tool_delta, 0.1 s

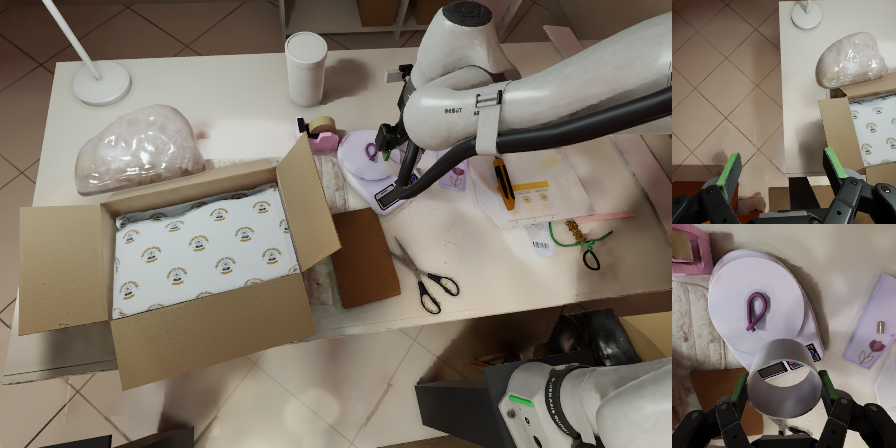R 203 688 465, -2 100 -1, 97 2 26, 79. L -587 397 152, -8 87 48, 99 0 17, 91. Camera 809, 7 92 39, 100 -8 0

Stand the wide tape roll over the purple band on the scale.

R535480505498500493460 L500500500500500500501
